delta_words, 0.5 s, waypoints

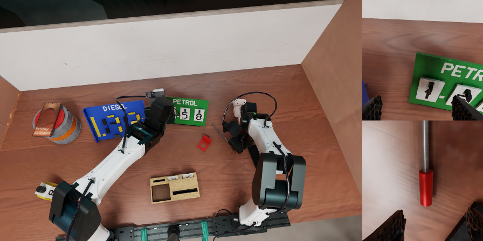R 239 823 280, 1 100 -1, 80 0 60, 54. L -93 669 393, 1 59 81, 99 -10 6, 58. Camera 878, -2 89 45, 100 2 0

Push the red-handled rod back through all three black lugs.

R left 4 down 40 near 6 cw 3 close 1 L close 1
